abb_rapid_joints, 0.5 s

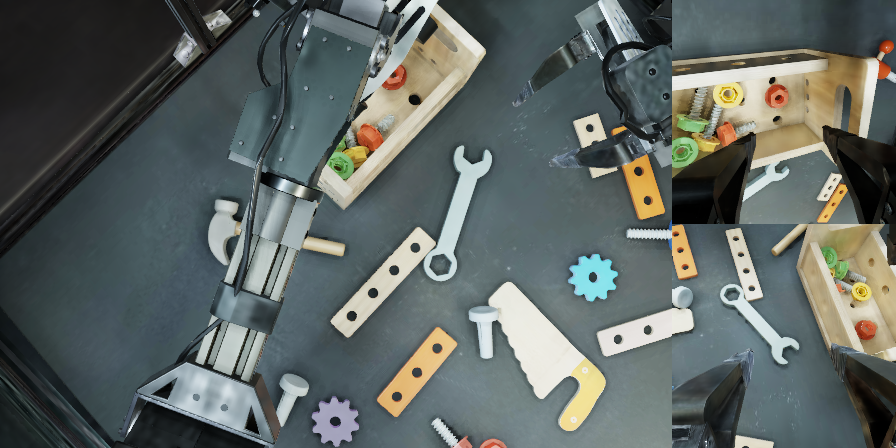R joints -17 -30 60 -8 10 1, 95 -162 149, 24 72 -66, 97 -22 11, 59. L joints 26 50 -57 -3 79 -68, 254 -104 129, 9 -30 -95, 3 -95 30, 54. Camera 143 62 763, 4 -3 -100, -70 -72 0
T_ROB_R: MoveAbsJ [-17.1,-30.0,60.3,-7.6,10.2,1.1], vmax, fine, tool0;
T_ROB_R: g_MoveTo 59.0;
T_ROB_L: MoveAbsJ [26.4,50.2,-57.2,-2.8,78.8,-67.8], vmax, fine, tool0;
T_ROB_L: g_MoveTo 53.6;

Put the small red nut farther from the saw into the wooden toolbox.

T_ROB_L: MoveAbsJ [27.0,45.8,-56.7,-3.0,81.6,-67.3], vmax, fine, tool0;
T_ROB_L: g_MoveTo 59.0;
